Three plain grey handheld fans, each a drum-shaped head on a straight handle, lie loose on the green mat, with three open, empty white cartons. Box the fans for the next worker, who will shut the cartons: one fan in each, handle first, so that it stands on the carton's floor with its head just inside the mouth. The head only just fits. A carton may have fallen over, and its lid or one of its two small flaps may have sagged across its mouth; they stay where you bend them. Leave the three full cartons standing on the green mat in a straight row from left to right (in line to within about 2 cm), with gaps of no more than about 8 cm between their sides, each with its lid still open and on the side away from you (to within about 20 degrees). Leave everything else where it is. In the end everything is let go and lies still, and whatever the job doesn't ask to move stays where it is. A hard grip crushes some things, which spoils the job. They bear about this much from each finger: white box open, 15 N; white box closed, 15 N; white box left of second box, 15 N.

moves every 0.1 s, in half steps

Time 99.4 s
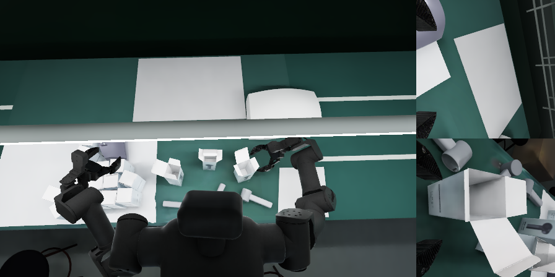C569 R555813334433570477467499594084e593738273 L387760337532557575592501460105e413752227

R489516488498490498500
R496506497
hold
hold
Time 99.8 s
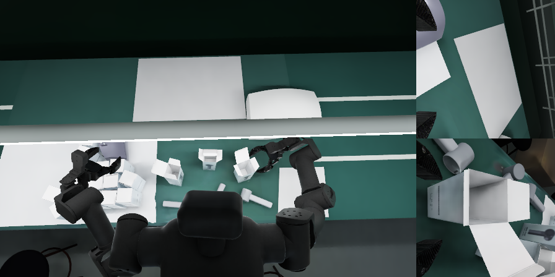C569 R554814333434571475464500593084e593738274 L387760337532557575592501460105e413752227

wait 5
R494504483500502500500
R488506468500504498500
R476520466
R465528473
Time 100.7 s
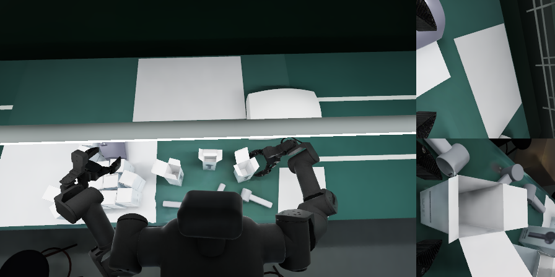C569 R550816328434571476466500594084e595739268 L387760337532557575592501460105e413752227

R462528481
R466526483e497504495
R473520488e498502498
R483516490
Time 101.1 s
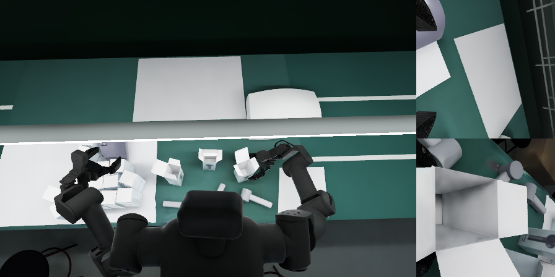C569 R544821325434571476466500594084e594741266 L387760337532557575592501460105e413752227

R490510497
R496506497
hold
hold
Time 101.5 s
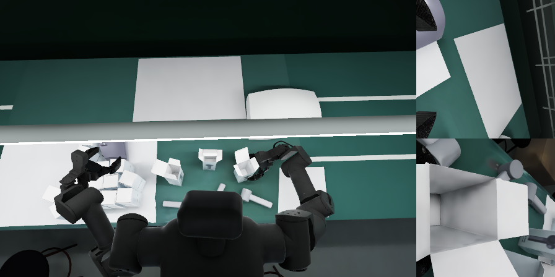C569 R543822325434571476466501594084e593741266 L387760337532557575592501460105e413752227

hold
R500500500500500500495
R500500500500500500495
R500500500500500500490
R500500498500500500490
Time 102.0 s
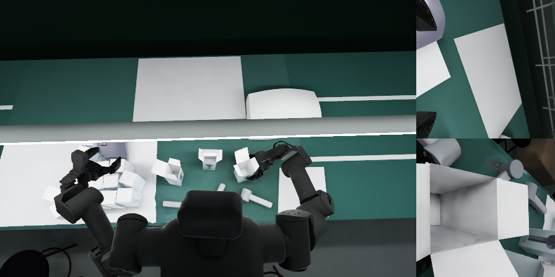C569 R543822325434571476466501594076e593741266 L387760337532557575592501460105e413752227

R500500500500500500490
R500500500500500500490
R500500500500500500491
R500500500500500500494
